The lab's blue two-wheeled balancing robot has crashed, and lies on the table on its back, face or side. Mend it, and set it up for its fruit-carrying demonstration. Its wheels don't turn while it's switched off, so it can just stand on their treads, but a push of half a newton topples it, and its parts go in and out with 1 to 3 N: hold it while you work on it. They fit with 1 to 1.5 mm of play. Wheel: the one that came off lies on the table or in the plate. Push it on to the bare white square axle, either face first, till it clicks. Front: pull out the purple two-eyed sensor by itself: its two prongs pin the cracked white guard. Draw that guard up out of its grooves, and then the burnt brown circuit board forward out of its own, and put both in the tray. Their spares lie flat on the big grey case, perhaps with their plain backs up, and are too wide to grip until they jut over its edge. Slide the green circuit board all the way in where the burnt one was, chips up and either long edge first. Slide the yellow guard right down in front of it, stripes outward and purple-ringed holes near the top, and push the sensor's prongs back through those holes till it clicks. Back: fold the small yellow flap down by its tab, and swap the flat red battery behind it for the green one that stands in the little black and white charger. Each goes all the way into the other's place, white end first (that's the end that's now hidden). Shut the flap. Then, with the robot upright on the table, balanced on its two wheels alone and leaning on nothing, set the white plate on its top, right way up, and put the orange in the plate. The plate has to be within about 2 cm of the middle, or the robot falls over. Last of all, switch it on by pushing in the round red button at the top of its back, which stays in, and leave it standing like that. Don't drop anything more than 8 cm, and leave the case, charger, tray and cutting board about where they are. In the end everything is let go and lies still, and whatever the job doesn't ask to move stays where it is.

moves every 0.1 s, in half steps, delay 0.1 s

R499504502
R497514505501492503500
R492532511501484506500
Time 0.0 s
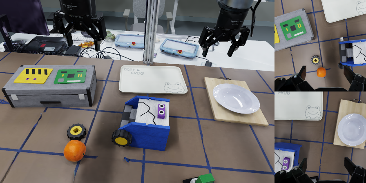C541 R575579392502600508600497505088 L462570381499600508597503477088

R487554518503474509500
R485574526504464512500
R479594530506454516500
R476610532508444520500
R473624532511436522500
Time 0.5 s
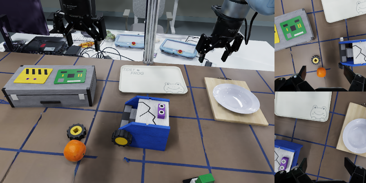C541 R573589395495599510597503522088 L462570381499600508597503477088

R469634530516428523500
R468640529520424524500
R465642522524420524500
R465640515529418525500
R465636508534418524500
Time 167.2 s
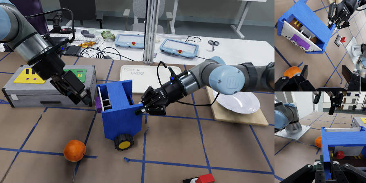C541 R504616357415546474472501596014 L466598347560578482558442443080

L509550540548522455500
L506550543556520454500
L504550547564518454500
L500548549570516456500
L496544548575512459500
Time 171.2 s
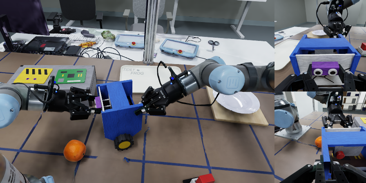C541 R504616357415546474472501596014 L473618367589537528529502404060

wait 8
L488500496
L476500493
L473500493
L467500492
L465500490
L467500492
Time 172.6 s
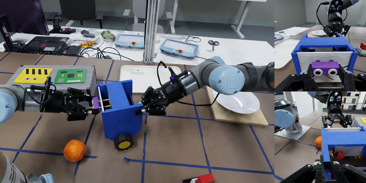C541 R504616357415546474472501596014 L470618366589537528529502404060

L465500490
L467498492
L470498491
L471498492
L475498495
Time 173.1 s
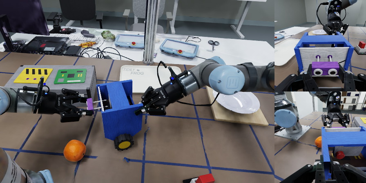C541 R504616357415546474472501596014 L465618364589537528529502404060

L476498496
L479498495
L479498495
L481498496
L483498496
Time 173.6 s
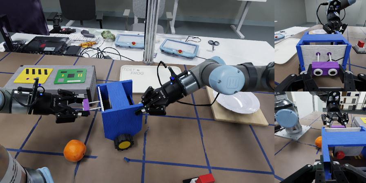C541 R504616357415546474472501596014 L462618363589537528529502404060

L485498497
L487498498
L487498498
L488498499
L490500498
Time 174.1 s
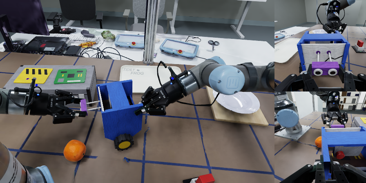C541 R504616357415546474472501596014 L460618363589537528529502404060

L490500498
L490500498
L490498498
L490498498
L488498499
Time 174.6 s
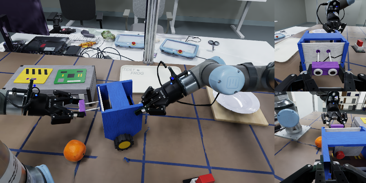C541 R504616357415546474472501596014 L459618362589537528529502404060

L490498500
L490498500
L491498499
L491498499
L493498500
